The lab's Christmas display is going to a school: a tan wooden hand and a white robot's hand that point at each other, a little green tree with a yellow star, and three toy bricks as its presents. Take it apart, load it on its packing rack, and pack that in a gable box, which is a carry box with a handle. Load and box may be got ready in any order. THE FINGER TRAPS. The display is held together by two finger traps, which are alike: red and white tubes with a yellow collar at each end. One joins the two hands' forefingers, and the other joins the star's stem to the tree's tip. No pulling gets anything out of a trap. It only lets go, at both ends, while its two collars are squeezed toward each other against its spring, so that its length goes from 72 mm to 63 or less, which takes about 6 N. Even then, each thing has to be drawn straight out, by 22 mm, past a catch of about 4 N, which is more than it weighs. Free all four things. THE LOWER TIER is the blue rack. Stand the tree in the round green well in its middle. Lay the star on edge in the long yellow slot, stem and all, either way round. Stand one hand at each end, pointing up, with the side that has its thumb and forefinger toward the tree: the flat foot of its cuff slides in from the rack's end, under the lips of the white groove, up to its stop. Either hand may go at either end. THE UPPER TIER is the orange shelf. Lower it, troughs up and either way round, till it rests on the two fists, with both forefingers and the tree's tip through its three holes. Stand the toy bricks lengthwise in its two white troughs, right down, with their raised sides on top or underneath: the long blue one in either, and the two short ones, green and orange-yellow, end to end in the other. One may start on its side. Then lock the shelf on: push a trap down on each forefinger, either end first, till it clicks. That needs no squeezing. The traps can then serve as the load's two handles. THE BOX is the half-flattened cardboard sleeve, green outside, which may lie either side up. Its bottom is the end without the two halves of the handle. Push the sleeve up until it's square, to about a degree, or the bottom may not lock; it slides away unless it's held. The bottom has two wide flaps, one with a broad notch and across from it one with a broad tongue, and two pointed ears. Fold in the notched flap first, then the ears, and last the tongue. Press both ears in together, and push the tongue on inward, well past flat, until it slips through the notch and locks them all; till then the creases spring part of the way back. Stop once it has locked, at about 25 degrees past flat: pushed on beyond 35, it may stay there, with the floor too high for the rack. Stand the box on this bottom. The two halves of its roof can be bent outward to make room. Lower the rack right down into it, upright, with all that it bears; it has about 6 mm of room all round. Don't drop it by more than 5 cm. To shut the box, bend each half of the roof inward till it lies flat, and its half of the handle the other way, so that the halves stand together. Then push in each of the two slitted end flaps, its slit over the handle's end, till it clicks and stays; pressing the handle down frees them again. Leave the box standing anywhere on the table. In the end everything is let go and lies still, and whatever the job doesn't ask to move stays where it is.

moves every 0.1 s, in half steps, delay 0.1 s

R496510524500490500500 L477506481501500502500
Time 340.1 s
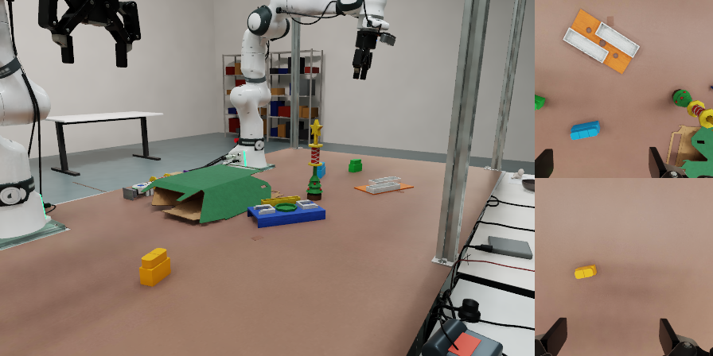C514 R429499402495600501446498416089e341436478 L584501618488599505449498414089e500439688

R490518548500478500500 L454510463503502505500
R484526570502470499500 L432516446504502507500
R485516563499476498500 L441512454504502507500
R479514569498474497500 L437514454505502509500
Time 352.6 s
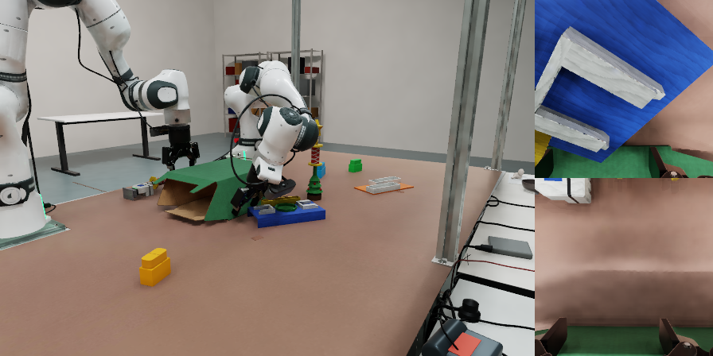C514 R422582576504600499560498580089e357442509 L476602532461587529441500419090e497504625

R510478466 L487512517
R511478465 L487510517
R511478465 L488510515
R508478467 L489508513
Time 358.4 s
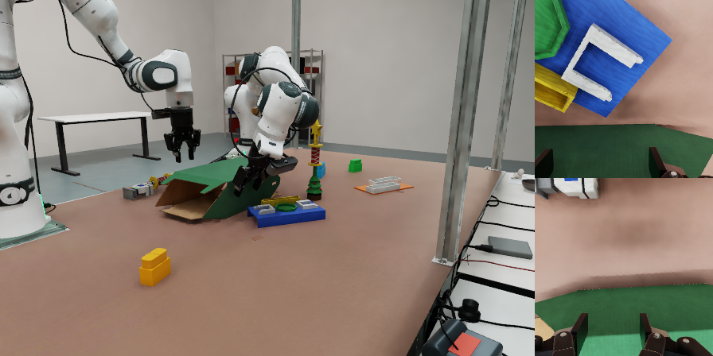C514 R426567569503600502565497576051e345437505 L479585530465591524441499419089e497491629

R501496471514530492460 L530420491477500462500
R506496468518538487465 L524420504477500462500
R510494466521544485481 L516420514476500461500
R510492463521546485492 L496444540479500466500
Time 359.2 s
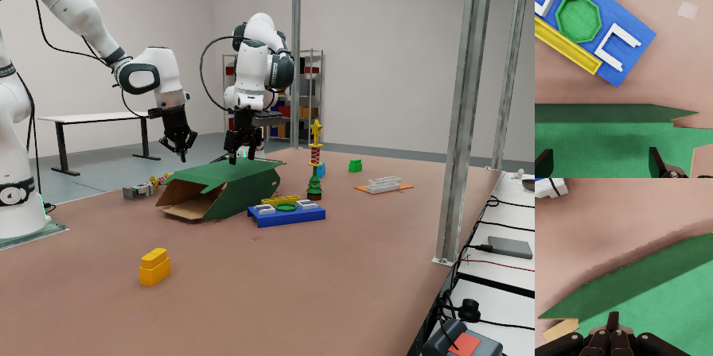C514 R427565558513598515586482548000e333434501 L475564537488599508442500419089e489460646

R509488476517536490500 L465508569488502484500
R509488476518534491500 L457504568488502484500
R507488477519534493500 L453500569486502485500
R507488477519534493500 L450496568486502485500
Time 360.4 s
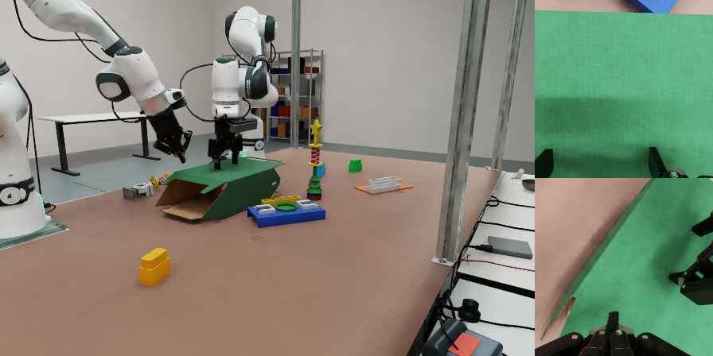C514 R431562543530589535595473488000e325434496 L461574564498600505443503418089e481446662

R531496451531540500500 L497488469490504495500
R537496449532540502500 L497488469490504495500
R542496451533540504500 L497488469490504495500
R549498454536538506500 L496490474492504495500
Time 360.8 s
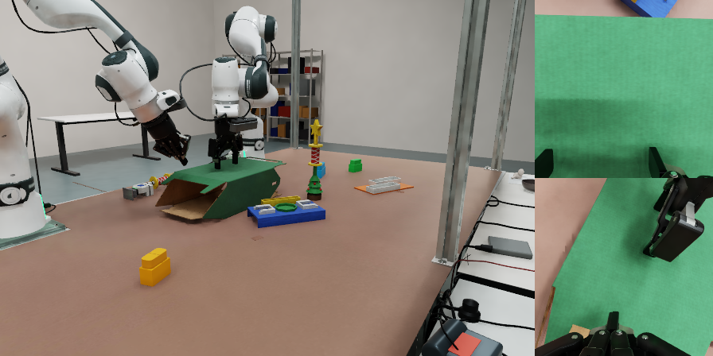C514 R434562534538582543590478463000e326433492 L462574563499600503443502418089e481446662

R553502453537536508500 L494492483496502498500
R558508448536536509500 L497494488
R562516441534538510500 L499498491
R561522439532536511500 L500500493
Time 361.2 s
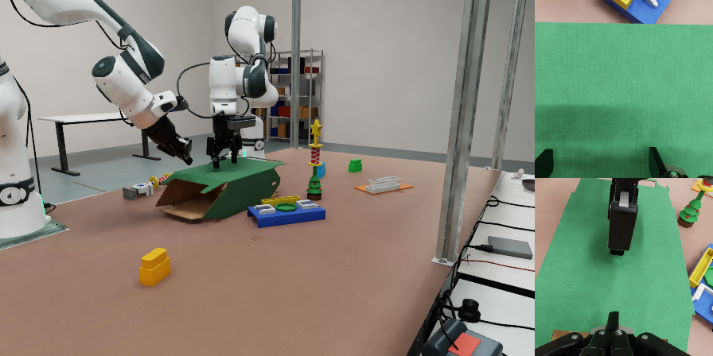C514 R440560527545573551581490443000e328433490 L461573561500600501442500419089e481446663

R557526444530534510500 L500500493
R548528452522526510500 L500500493
R537538465514518508500 L500500493
R528544476509512506500 L500500493
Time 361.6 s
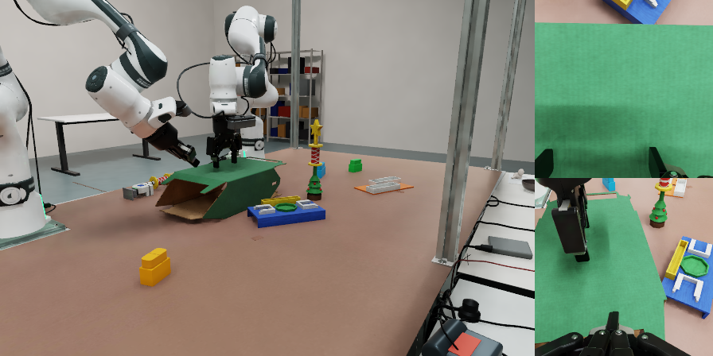C514 R446560520552565555571503430000e332434489 L461572561500600501442500419089e481446663

R523548484504508507500 L500500493
R519548486501506506500 L501500495
R518546484501506506500 L500502496
R517544482500506504500
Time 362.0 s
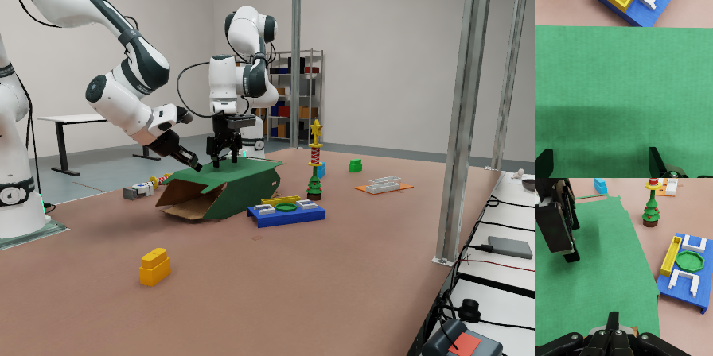C514 R448563518553563556568507427000e337434490 L461572561500600500442500419089e481446663

R515544482500506504500 L499504498
R515544482499504505500 L500504500
R512538485499504505500 L500504500
R513532487497502507500 L500504500
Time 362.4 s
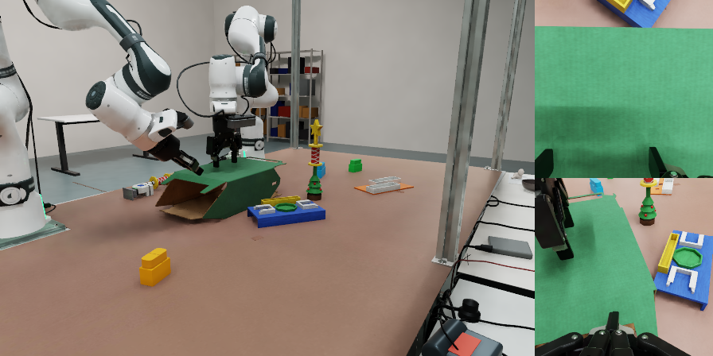C514 R449565517554562556567509426000e340435491 L461572561500600500442500419089e481446663

R512528488496502505500 L500504500
R510526489 L500504500
R507526489 L500504500
R507526489 L500504500
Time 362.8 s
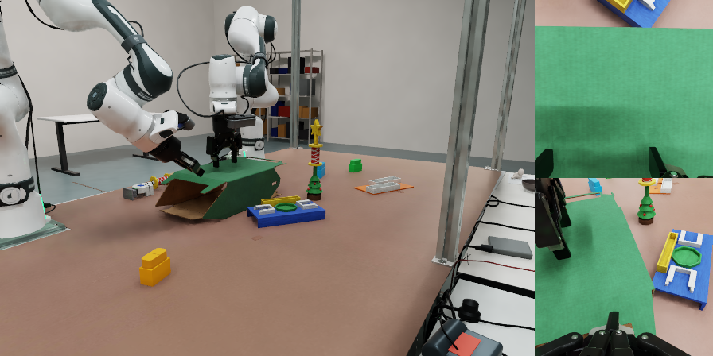C514 R449566517554562556566509426000e341435491 L461572561500600500442500419089e481446662

R507528489 L500504500
R507528489
R507526489
R507528489
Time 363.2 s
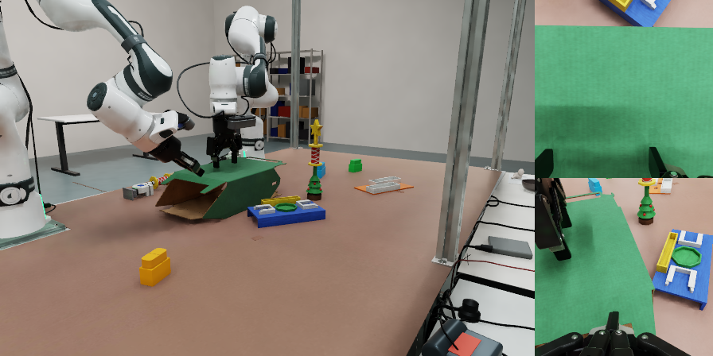C514 R449566517554562556566509426000e341435491 L461572561500600500442500419089e481446662

R507528489
R507528489
R507528489
R507526489
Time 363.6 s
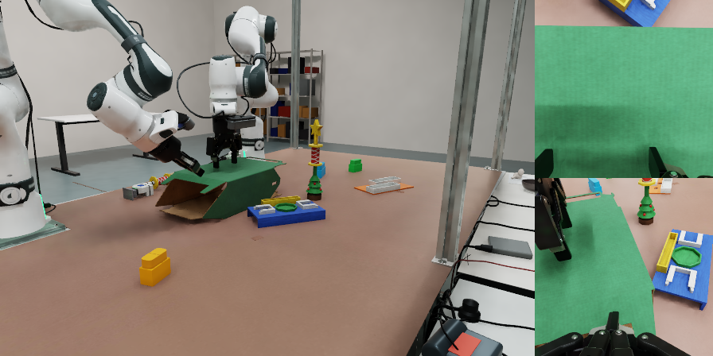C514 R449566517554562556566509426000e341435491 L461572560500600501442501419089e481446662

R505524490
R505518492
R504512495
R503508498
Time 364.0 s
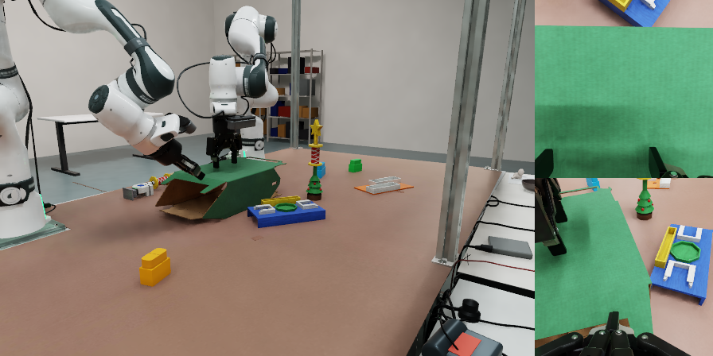C514 R450568516554564556566510425000e344436491 L461572560500600501442501419089e481446662

R502506496
R501506497
R501506497
R501506497
R501506497
R501506497
R501506497
R501506497 L500510500
R502504499 L500520500
L499528503
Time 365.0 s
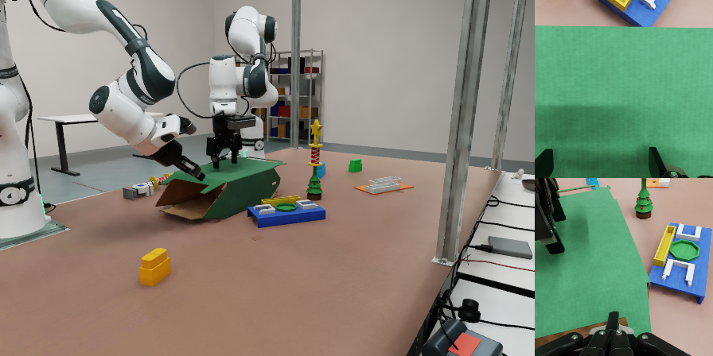C514 R450569516553564555566510425000e344436491 L461573560500600501442501419089e481446662

L499536503
L497538502
L497538502499500503500
L491538508
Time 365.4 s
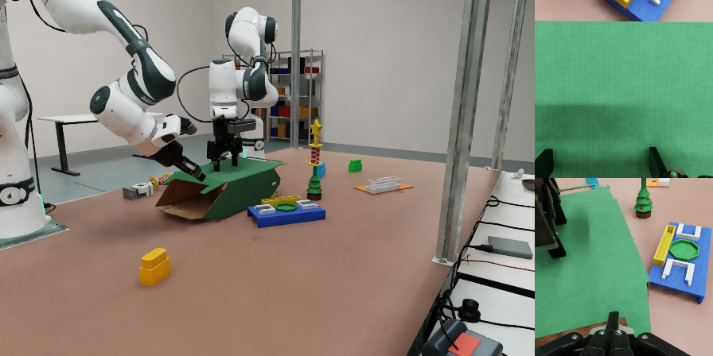C514 R450569516553564555566510425000e345436491 L461575561501600502442502419090e481447660

L487542510
L482542513
L478544518
L476544519
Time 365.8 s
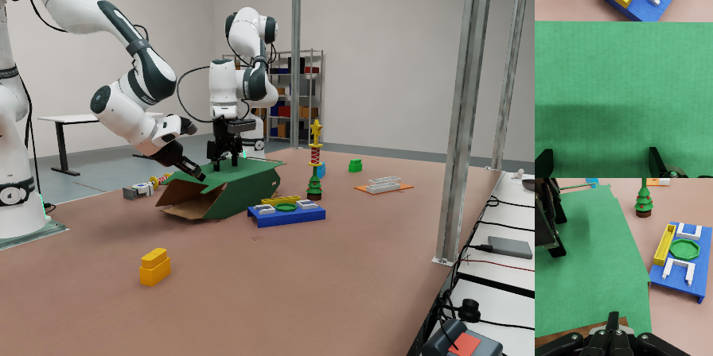C514 R450569516553564555566509425000e345436492 L461575561501600502442502419090e481447660

L472544524
L468542529
L467542530
L469542530
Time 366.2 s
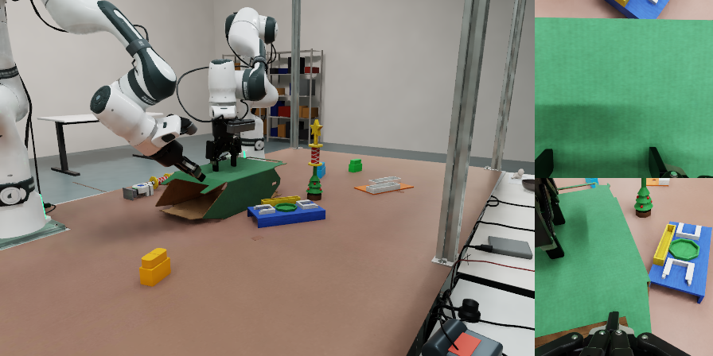C514 R450569516553564555566509425000e345436491 L460575561500600501442501419090e481447661

L474542530
L478542530
L480542529
L480542529
L480542529
L480542529
L480542529
L475542532
L471542537
L466542540
L462542542
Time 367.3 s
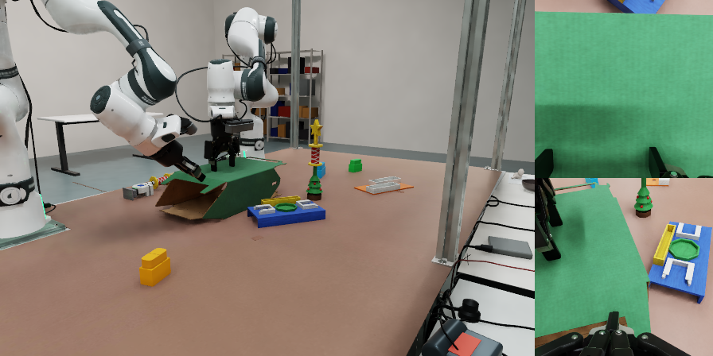C514 R450569516553564555566509425000e345436491 L459575561500600500442500418090e481447661

L466542540
L466544540
L466544540
L469544538
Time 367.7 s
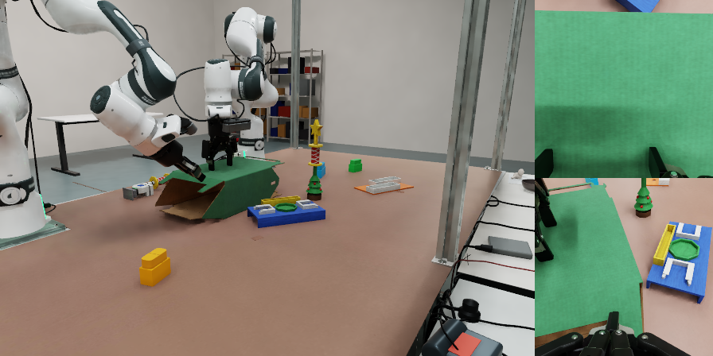C514 R450569516553564555566509425000e345436491 L457575563500600500442500419090e480446662

L474544535
L478546532
L481546530
L483546529
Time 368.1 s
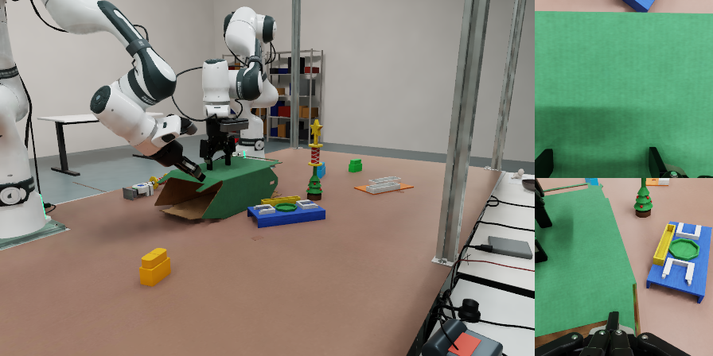C514 R450569516553564555566509425000e345436492 L455575564500600500442501419090e480446662

L484546528
L484546528
L484546528
L484546528
R498518501 L484546528
R499536503 L484546528
R498554504 L484546528
R496572505 L484546528
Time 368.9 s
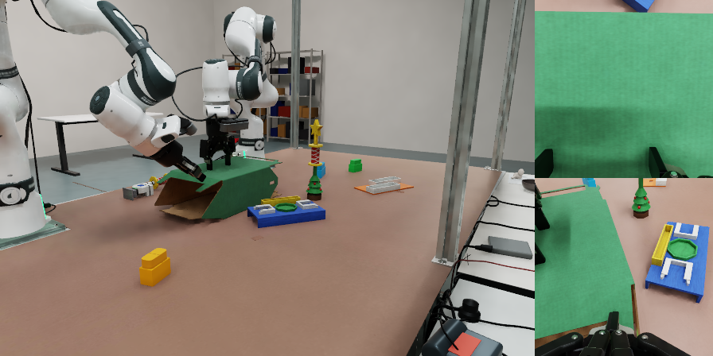C514 R450570516554564554564510424000e346436492 L455575564500600500442501419090e480446662

R499580510500494500500 L484546528
R506582513500494500500 L484546528
R516578518499494498500 L484546528
R524576523499494498500 L484546528
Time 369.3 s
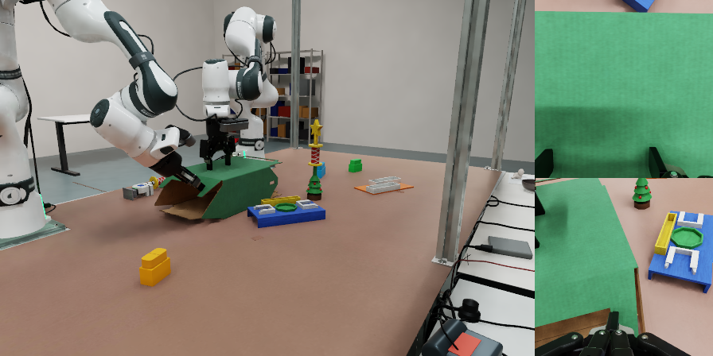C514 R449578517554564554564511424000e352438493 L455575564500600500442501419090e480446662

R530560533499494498500 L484546528
R533544543497494499500 L484546528
R535530546497494499500 L484546528
R535522546497494499500 L484546528
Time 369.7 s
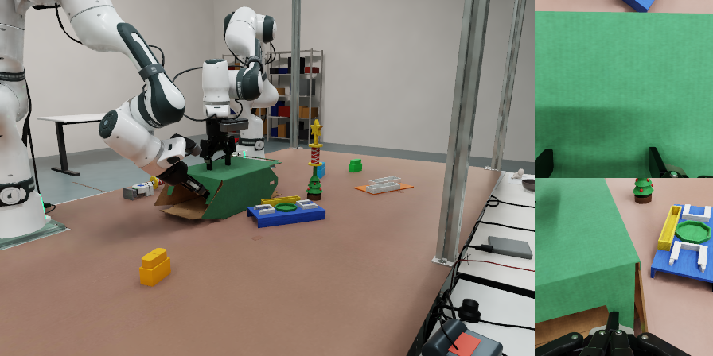C514 R453584520554564555564511424000e359441496 L455575564500600500442501419090e480446662

R529518536 L484546528
R523518530 L484546528
R518518522 L484546528
R515518517 L484546528
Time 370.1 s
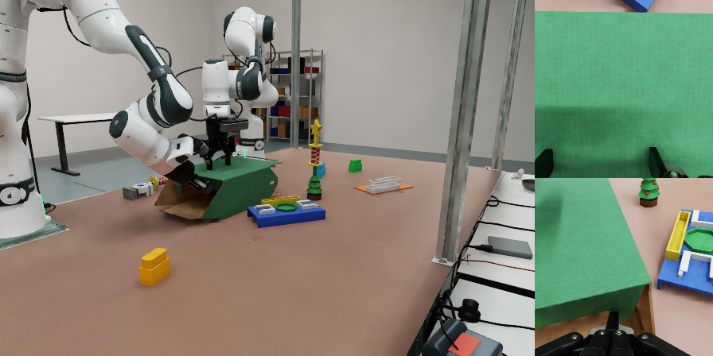C514 R456584525553564555566510425000e361442498 L455575564500600500442501419090e480446662

R513518513 L484546528
R511518510 L484546528
R510518508 L484546528
R510518508 L484546528
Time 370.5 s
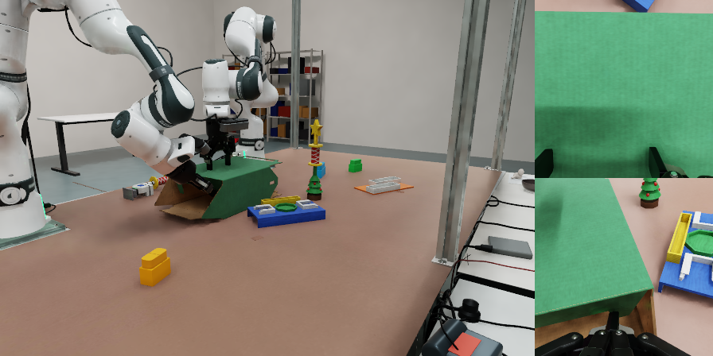C514 R456584526553564555566510425000e362443498 L455575564500600500442501419090e480446662

R491514485 L484546528
R473510460 L484546528
R468508452 L484546528
R451502431 L484546528
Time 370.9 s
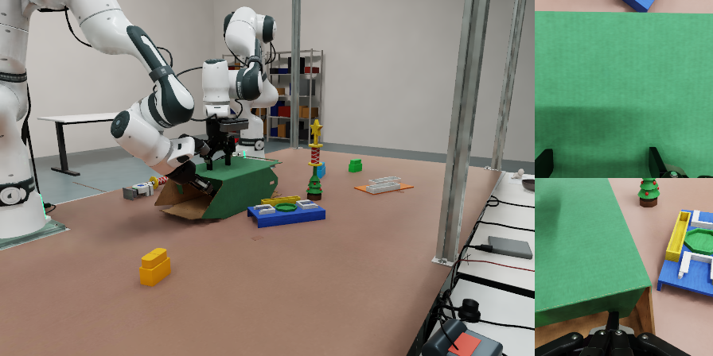C514 R456584524554564555565510425000e362443498 L455575564500600500442501419090e480446662

R437494424 L484546528
R436486434501494497500 L484546528
R461480437497492499500 L484546528
R489480439490490504500 L484546528
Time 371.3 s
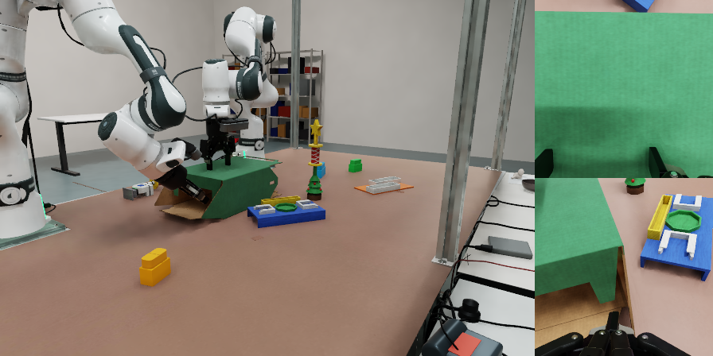C514 R452586514554567552563510423000e361442495 L455575564500600500442501419090e480446662

R522484444483490510500 L484546528
R545492447479492515500 L484546528
R551498457479494515500 L484546528
R550516474482494513500 L484546528
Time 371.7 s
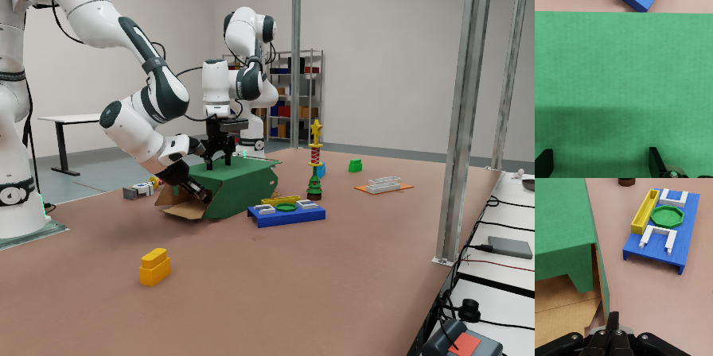C514 R455583505550572548564506423000e359441494 L455575564500600500442501419090e480446662

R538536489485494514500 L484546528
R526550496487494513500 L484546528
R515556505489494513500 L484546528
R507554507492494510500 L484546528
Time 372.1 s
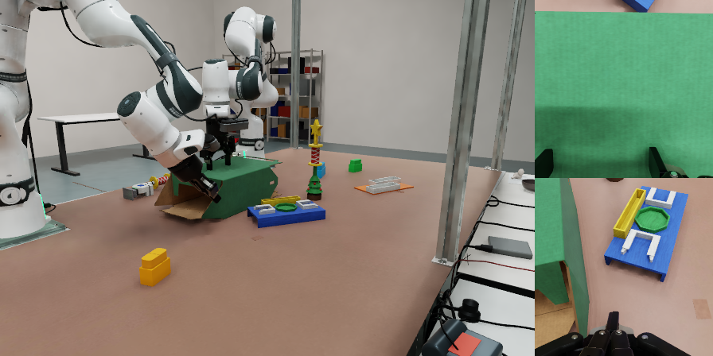C514 R463583504548576543563504423000e362443495 L455575564500600500442501419090e480446662

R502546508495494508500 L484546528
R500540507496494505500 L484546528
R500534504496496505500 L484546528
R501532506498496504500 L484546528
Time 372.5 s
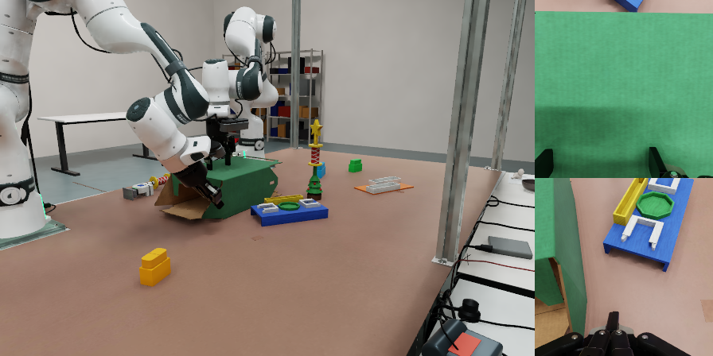C514 R464588505545578543564504424000e367445497 L455575564500600500442501419090e480446662

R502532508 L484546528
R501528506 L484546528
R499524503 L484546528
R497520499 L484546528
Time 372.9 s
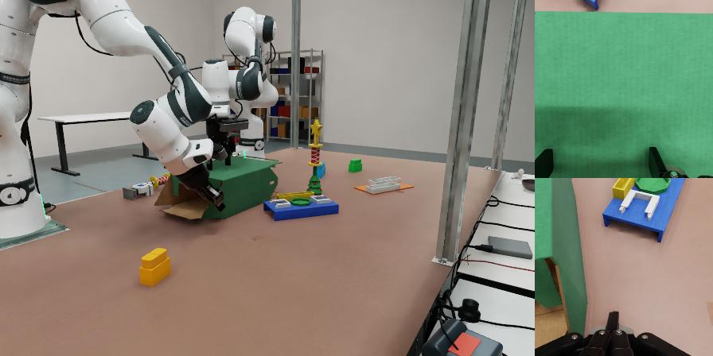C514 R465590507544579543565505424000e369446497 L455575564500600500442501419090e480446662

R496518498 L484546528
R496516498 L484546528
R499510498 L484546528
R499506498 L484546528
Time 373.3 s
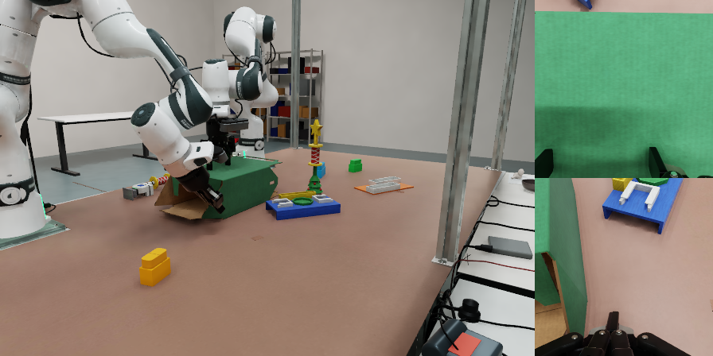C514 R464591507544579543565505424000e370447498 L455575564500600500442501419090e480446662

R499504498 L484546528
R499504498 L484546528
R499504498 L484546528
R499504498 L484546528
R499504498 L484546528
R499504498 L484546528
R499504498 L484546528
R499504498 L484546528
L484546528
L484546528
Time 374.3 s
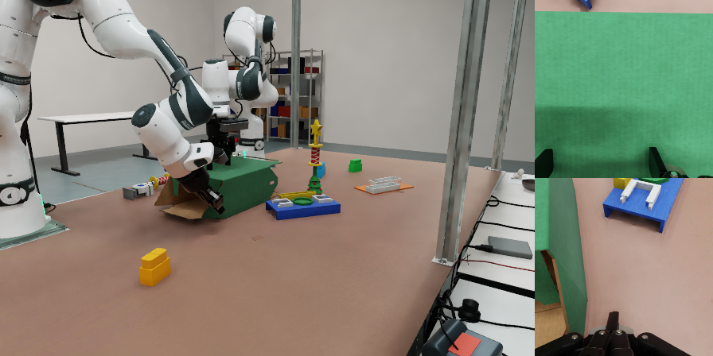C514 R464592507543579543565505424000e370447498 L455575564500600500442501419090e480446662

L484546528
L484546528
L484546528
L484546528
